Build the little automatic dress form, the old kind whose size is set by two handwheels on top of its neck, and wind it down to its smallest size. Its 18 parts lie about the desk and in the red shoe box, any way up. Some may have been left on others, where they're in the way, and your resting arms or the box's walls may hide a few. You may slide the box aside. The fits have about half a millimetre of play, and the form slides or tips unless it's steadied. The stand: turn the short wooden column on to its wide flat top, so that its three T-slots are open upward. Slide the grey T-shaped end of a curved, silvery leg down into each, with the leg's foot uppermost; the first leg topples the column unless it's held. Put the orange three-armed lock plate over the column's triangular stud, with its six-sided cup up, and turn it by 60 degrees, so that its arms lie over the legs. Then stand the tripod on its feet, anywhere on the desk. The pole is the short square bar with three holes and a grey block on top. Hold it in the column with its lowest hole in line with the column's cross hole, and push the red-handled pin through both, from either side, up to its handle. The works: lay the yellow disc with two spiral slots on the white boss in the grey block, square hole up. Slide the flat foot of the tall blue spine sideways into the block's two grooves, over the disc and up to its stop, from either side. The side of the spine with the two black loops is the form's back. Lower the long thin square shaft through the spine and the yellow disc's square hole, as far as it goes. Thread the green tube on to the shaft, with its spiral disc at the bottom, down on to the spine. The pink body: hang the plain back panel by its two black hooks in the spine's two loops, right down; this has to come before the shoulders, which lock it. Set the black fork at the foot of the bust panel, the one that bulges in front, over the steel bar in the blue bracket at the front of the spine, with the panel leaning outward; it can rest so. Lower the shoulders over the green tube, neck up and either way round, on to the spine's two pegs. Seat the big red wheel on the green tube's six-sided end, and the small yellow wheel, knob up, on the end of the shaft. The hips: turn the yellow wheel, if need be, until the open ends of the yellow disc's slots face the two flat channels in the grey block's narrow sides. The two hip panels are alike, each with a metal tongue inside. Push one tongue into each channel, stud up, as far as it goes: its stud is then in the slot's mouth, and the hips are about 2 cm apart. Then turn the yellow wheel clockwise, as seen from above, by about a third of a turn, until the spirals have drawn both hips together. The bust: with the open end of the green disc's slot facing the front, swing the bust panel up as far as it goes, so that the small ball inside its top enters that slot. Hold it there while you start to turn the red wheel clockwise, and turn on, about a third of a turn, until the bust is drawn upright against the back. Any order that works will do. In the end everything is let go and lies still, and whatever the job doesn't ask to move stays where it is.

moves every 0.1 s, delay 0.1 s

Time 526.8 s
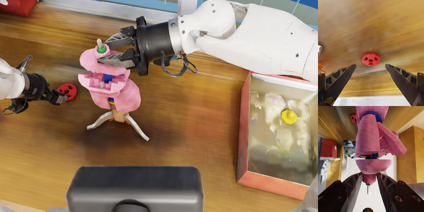C560 R466628357404527498503503400033e584590307 L417700378527587542416499554082e399582304

R500503501
R500503501
R500504501
R500504501
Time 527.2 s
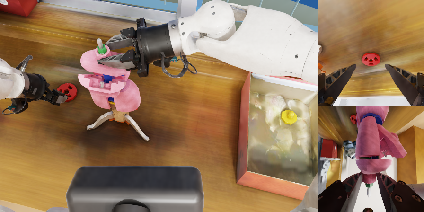C560 R466629357404527498503503400033e583591307 L417700378527587542416499554082e399582304

R501503501
R501503500
R501503500
R501503500
R500500500
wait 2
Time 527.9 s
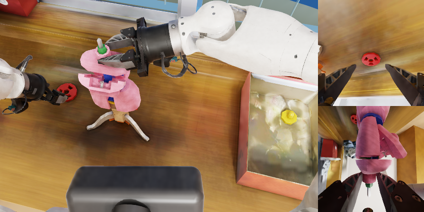C560 R466629357404527498503503400033e583591307 L417700378527587542416499554082e399582304

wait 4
R500500500500500501518
R500500500500500501518
R500500500500500500515
hold
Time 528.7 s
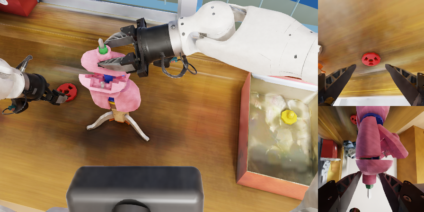C560 R466629357404527498503503400048e583591307 L417700378527587542416499554082e399582304

hold
R500498500
R500498500
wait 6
R506498501
R512497501
R510497501
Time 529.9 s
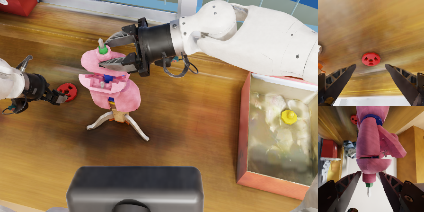C560 R467628357404527498503503400049e585591306 L417700378527587542416499554082e399582304

R511492497503503501460
R515487493506506502460
R509485489509510504464
R498486485511512505483
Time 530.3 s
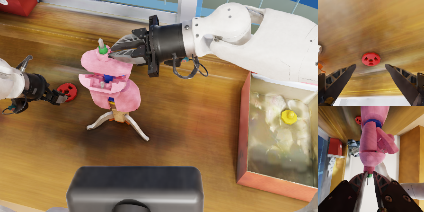C560 R472624356403525507495510401009e591590301 L417700378527587542416499554082e399582304

R494492481510511504500
R494496482510510504500
R496499487506506503500
R496503488505506503500
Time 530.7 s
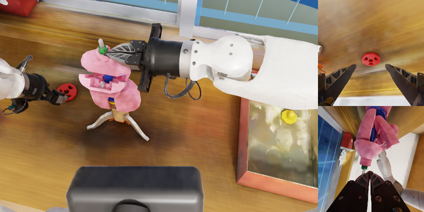C560 R471621351405517526479524405000e597590295 L417700378527587542416499554082e399582304

R497506490508510503500
R496507487506507502500
R496508488505506502500
R497510490506507503500
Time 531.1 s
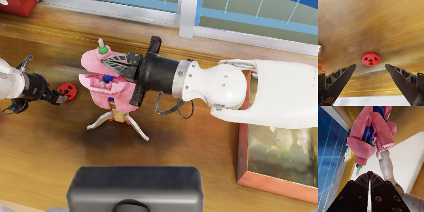C560 R470622348408510539467533412000e598592295 L417700378527587542416499554082e399582304

R496514487506507503500
R497510492503504502500
R496511492502503501500e493503508
R497512494504506502500e491506510
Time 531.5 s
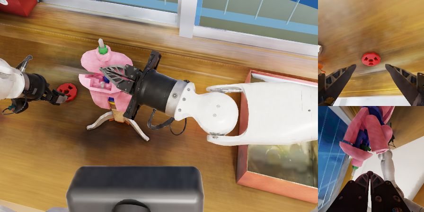C560 R469625345412503547457539418000e596596297 L417700378527587542416499554082e399582304

R496516489504506502500
R497516490504506502500
R497517491503505501500
R497517492503504501500
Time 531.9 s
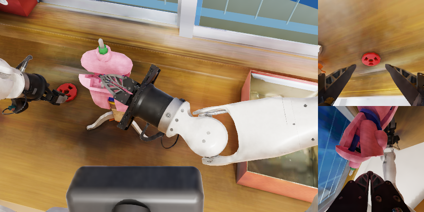C560 R468629342417496555449544426000e592600301 L417700378527587542416499554082e399582304

R497516493503504501500
R497516495503504501500
R498515495503504501500
R498514496502504501500
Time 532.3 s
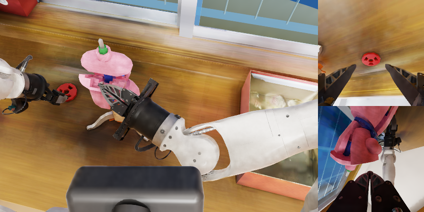C560 R467634340420490560443547433000e588605305 L417700378527587542416499554082e399582304

R498512496501503501500
R498511496501502500500
R499511497501502500500
R499509498501502501500
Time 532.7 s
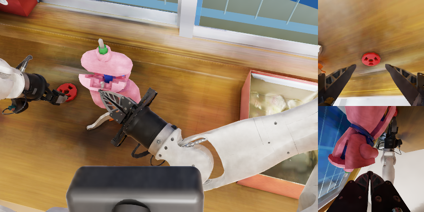C560 R466638338423487563440549436000e585610307 L417700378527587542416499554082e399582304

R499509498501502500500
R499508498501502500500
R499507498
R499507498501501500500
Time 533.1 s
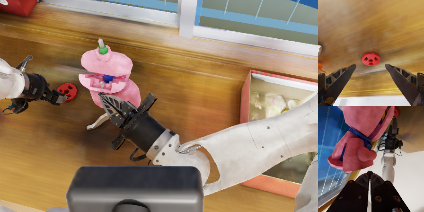C560 R466640338425485564438549439000e583614308 L417700378527587542416499554082e399582304

R500507498
R499507498501501500500
R499506499501502500500
R499506498
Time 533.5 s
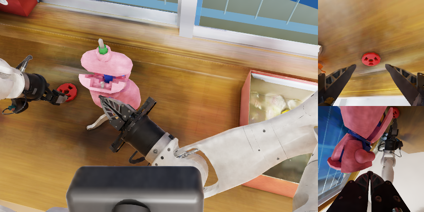C560 R466642337426484565437550441000e581616309 L417700378527587542416499554082e399582304

R499506498501501500500
R499506499
R499506498500501500500
R500505498501502501500
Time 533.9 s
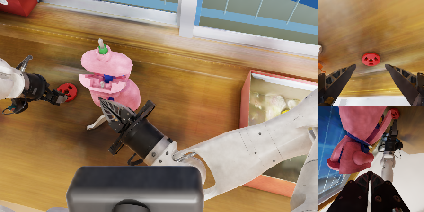C560 R465644337427482566436551443000e580618309 L417700378527587542416499554082e399582304

R499506498
R499507499
R500504499
R500502499
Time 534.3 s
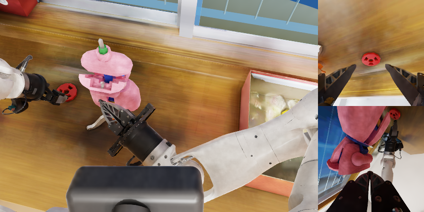C560 R465645336428481567435551444000e579620309 L417700378527587542416499554082e399582304

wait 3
L502507504
L504514507
L505517508
L504515508
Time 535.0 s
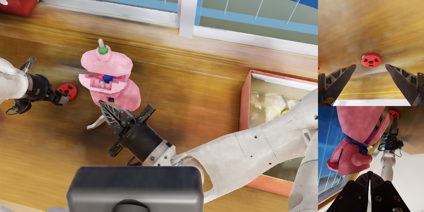C560 R465645336428481567435551444000e578620309 L418704380527587542416499554082e401585306

L503512507
L502510506
L502507504
L503506503
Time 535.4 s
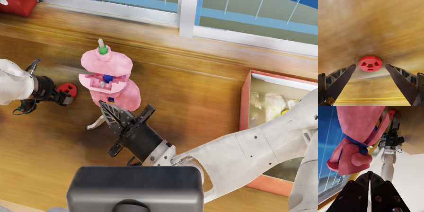C560 R465645336428481567435551444000e578620309 L419709382526587542416499554082e402590309

L503505504
L502506504
L502506504
L502505503
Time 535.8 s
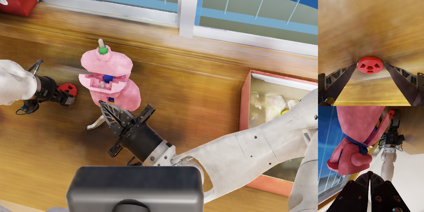C560 R465645336428481567435551444000e578620309 L420711384526587542416499554082e404592310

L502502502
hold
L501501499500500501460
L501501499500500501460
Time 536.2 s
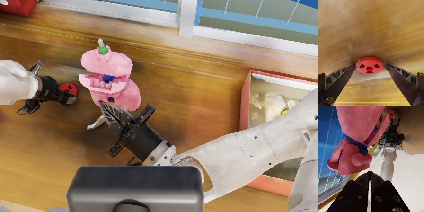C560 R465645336428481567435551444000e578620309 L420712385526587543416499554075e404593310

L501501498499501500460
L500501498499500500460
L499501499500500500460
L499501499500500500460
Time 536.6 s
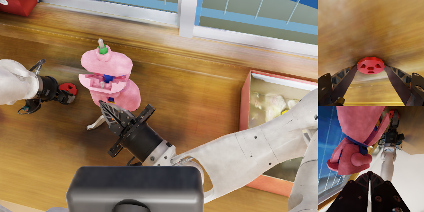C560 R465645336428481567435551444000e578620309 L420712385526587542416499554068e404593311

hold
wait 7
L500494499
L500488499
L501471503500496499490
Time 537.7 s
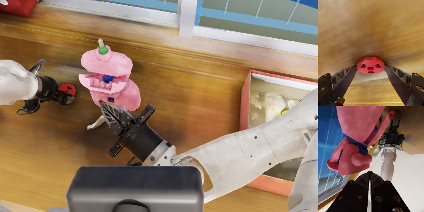C560 R465645336428481567435551444000e578620309 L420711384526587542416499554068e404591310

L501458504499493499490
L501449506498488498490
L501447505497484497490
L503445504497483497490
